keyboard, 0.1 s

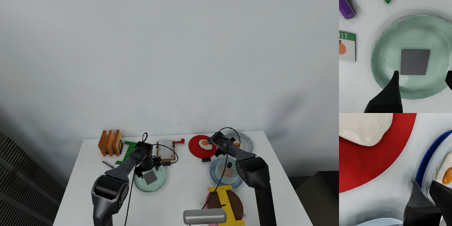R 326 939 605, 44 86 24, 74 -50 45, 23. L -129 895 451, 0 100 0, 86 0 51, 77. Camera 959, -2 71 70, 100 2 0

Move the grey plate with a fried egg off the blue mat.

R> r1 w1 i1 x23
